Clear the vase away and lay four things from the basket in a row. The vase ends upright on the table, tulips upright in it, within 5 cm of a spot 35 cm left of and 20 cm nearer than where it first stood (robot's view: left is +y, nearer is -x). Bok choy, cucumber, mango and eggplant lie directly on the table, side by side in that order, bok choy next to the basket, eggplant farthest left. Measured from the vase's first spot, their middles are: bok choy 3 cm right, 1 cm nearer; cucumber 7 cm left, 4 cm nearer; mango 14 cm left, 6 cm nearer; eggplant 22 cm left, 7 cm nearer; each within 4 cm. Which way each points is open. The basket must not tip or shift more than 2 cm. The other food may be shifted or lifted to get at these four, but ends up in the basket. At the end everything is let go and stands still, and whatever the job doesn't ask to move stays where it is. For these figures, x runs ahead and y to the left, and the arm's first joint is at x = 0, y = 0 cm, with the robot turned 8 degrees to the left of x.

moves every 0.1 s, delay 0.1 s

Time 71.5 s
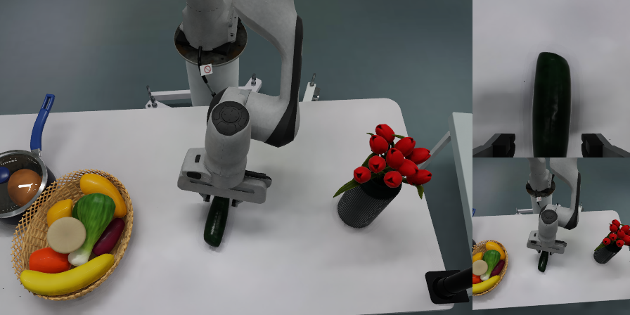C561 R494724346492598483402495517057e512606445

R453470492505504502506
R445483489505504501500
R439492487505504501500
R442489486505504501500
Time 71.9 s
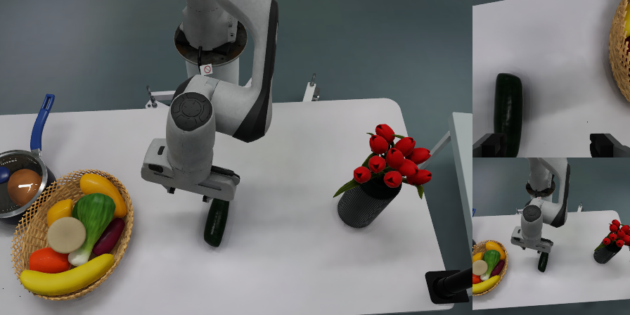C561 R470712342489599491403492524067e504602445

R445487486505504501500
R444489487505504501500
R442493486505504501500
R442495486505504501500
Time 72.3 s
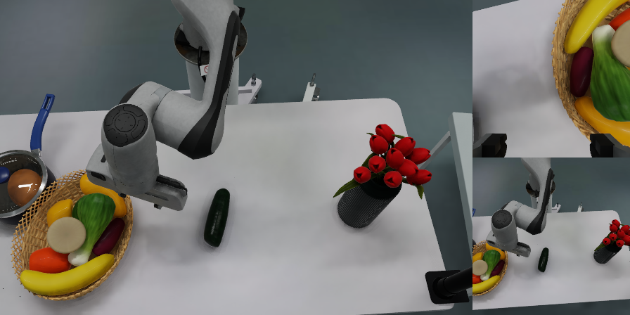C561 R448707338489599497405490529067e496605439

R447501487504503501500
R452506488504502501500
R467507490503502501500
R479505492
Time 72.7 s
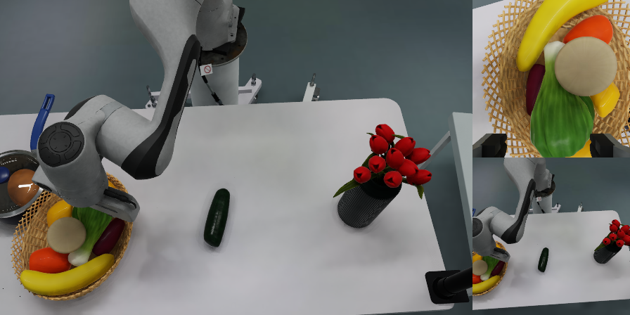C561 R426708334488599504406488532067e486613431

R494502496
hold
hold
hold
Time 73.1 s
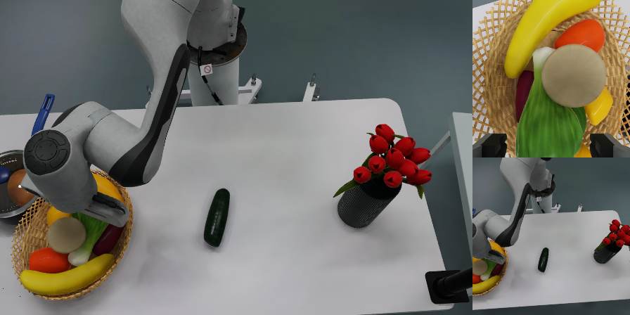C561 R423708332488599504406487533067e484616428

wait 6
R499509498
R498518496
R496530493
R495533491500499499500
R495526490
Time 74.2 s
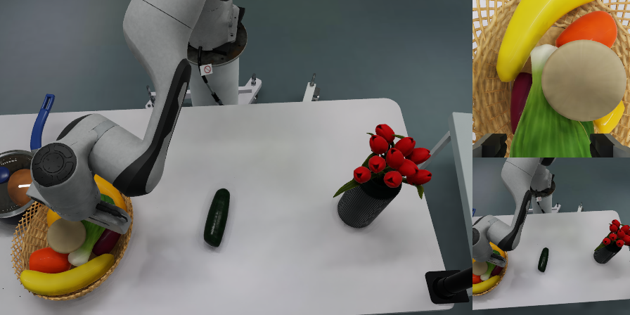C561 R422717331487599505406486533067e483621425

R496517490
R498516491
R497520491
R496518491
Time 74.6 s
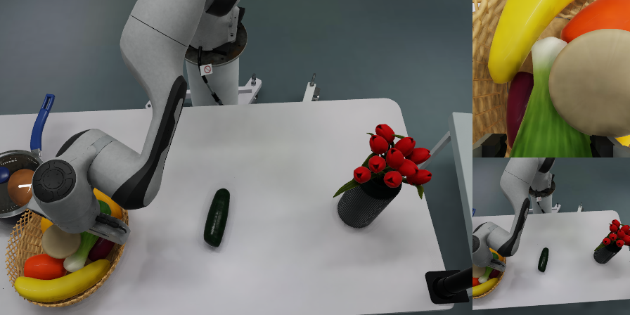C561 R420724327487599505406486532067e480628422

R497515492
R500510496500500499493
R500505500500500499493
R500502502500500499486
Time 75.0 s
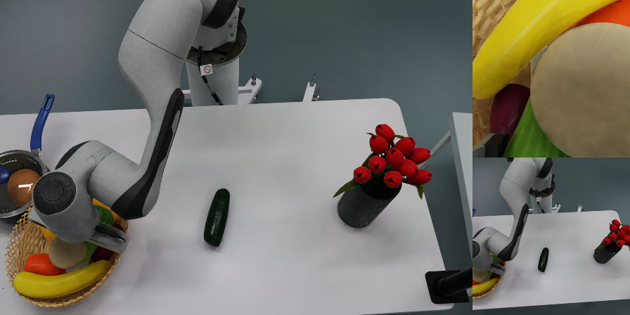C561 R419728324487599504406486532063e478633420

R500502501500500499486
R501502501500500499486
R501502501500500499493
R501502501500500499493
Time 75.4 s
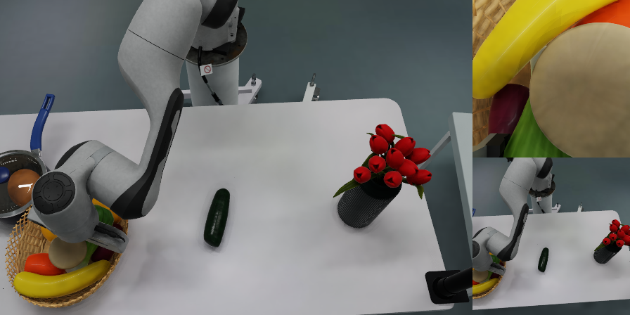C561 R419728324487599504406487532061e478632420

R501492501500500500493
R501482501
R501471501
R501465501
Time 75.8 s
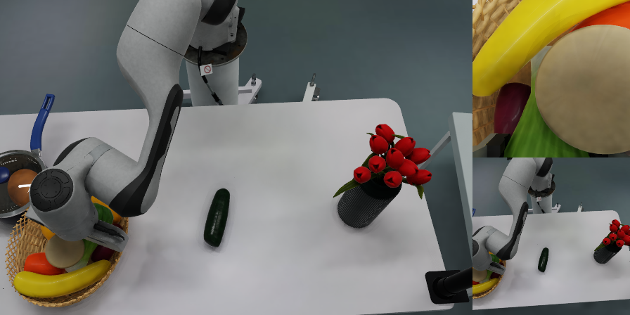C561 R419722324488599504406488532060e478629422

R505460503
R510456505
R511460505
R508470505501501501486
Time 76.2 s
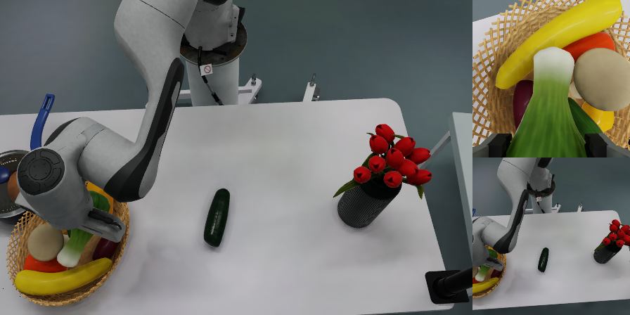C561 R422708325488599504406488531052e480622425

R502489503501500501486
R499496501500500501486
R498498500500500500486
R500500500500500500486
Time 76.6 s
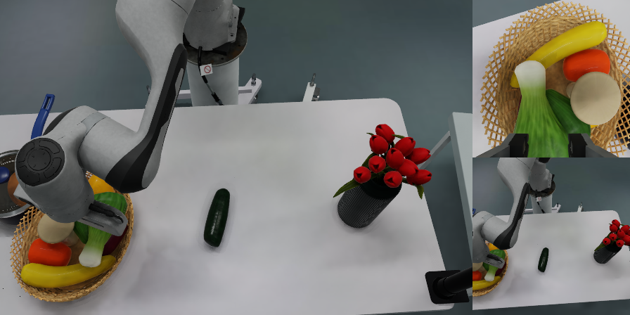C561 R424703326488599505406487532027e481618427

R500500500500500500487
R499500500500500500494
R498498499500500501492
R499497499
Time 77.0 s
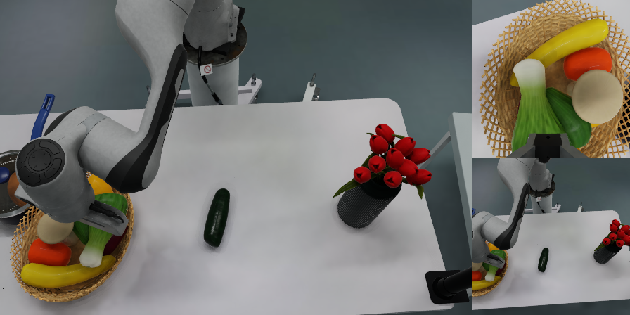C561 R424704327488599505406487532000e481618427

R499497499
R499497499
R499498500
hold
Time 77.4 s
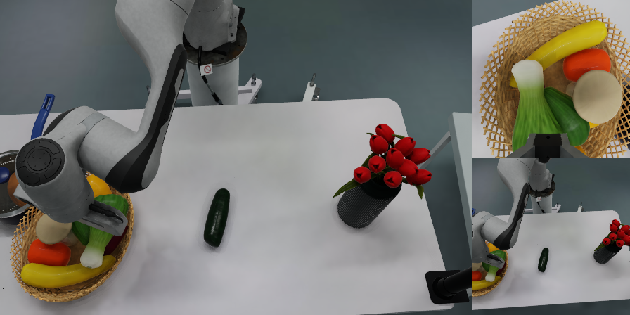C561 R424704326488599505406487532000e481618427

hold
R501500495497495499540
R502501491494489499540
R504510485491483498540
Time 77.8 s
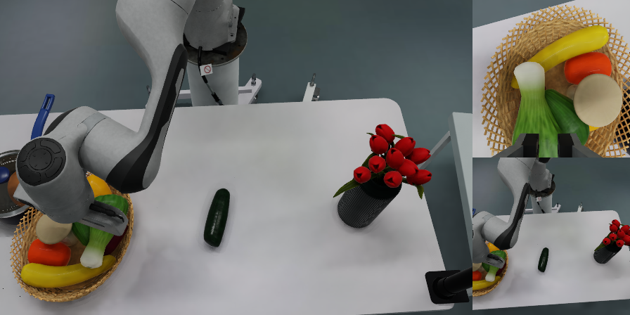C561 R424703325488599502404487527026e480618427

R505518483490480497529
R504520485492485497516
R501517490495491498500
R501508494497496499500
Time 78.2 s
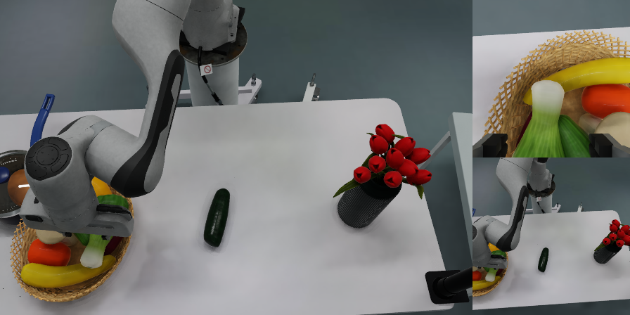C561 R426710319492599488400492504066e478619427

R501502497
hold
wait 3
R499507499501500500500
R499515498502500501500
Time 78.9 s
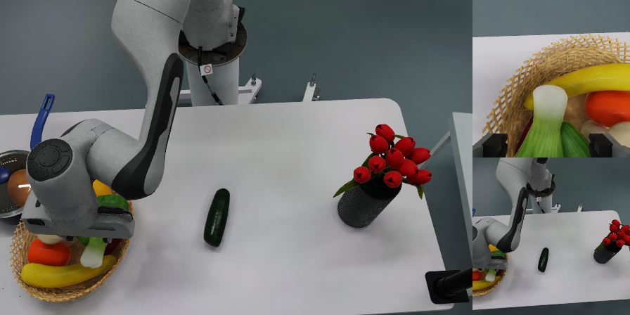C561 R426712318492599486400493503066e477621426

R498525495503500501500
R498529493503500501500
R497525495503500501500
R497518496
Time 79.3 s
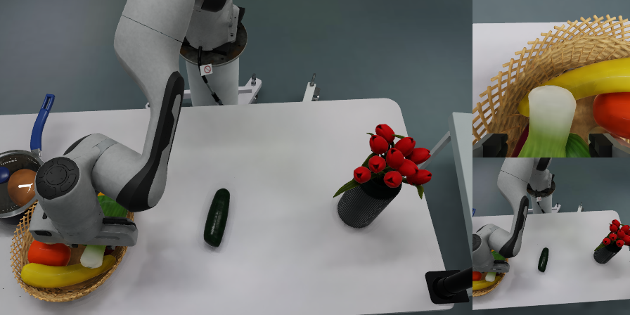C561 R425722317491599490400492502066e476627423

R498513497
R498512497
R498508498500500500493
R500502498500500500493
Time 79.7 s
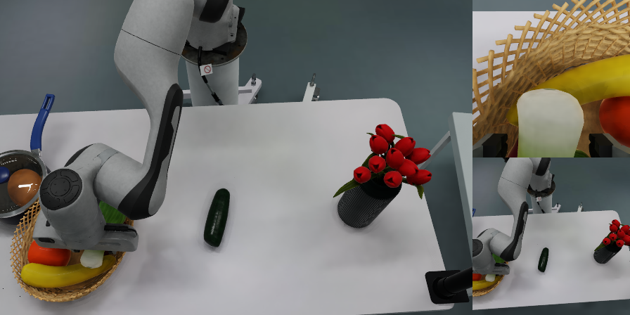C561 R424728316491599491400491502062e475631421

R500499499500500500486
R500500500500500500493
R500500500500500500486
R500500500500500500486
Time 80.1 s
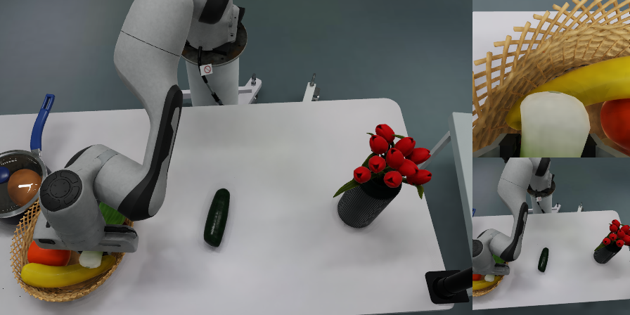C561 R424728316491599491400491502043e475632421

R500500500500500500486
R500500500500500500486
R500500500500500500493
R500500500500500500493
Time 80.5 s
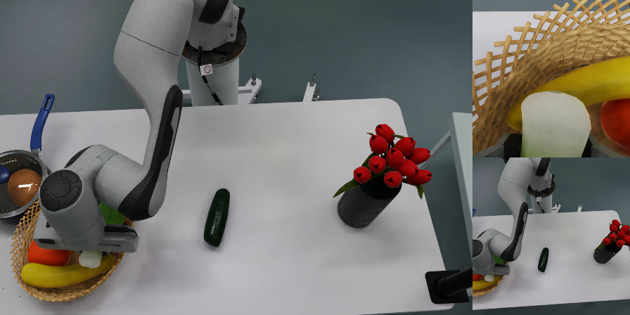C561 R424728316491599491400491502039e475632421

R499493499500500501493
R499485497
R499477496
R499475497
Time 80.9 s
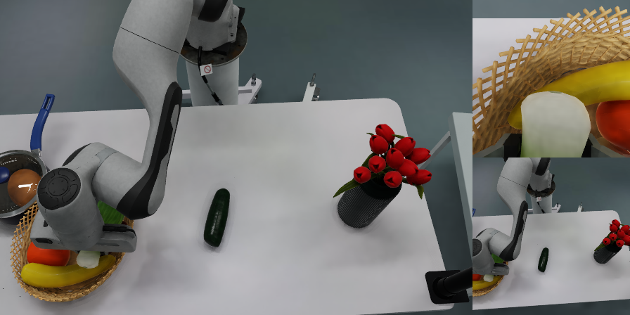C561 R424724315491599491400491502039e475630421

R502474499
R505473502
R507477504
R506482505
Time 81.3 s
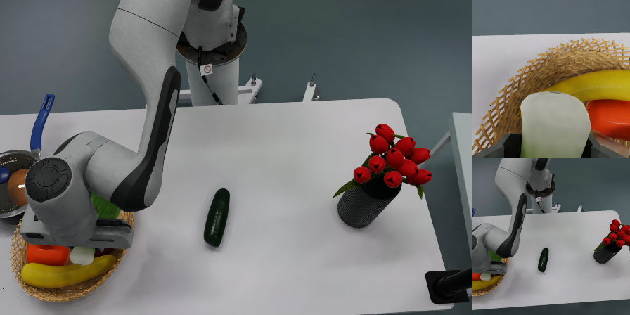C561 R425713314491599491400491502039e475625423

R503493503
R501498501
hold
hold
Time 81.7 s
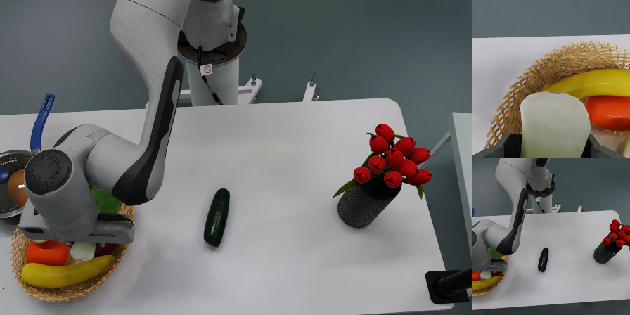C561 R426709315491599491400491502039e477622425

hold
R509500504
R518499508501500500490
R536499517502500501490
R546499523503500501490
R555504527503499501490
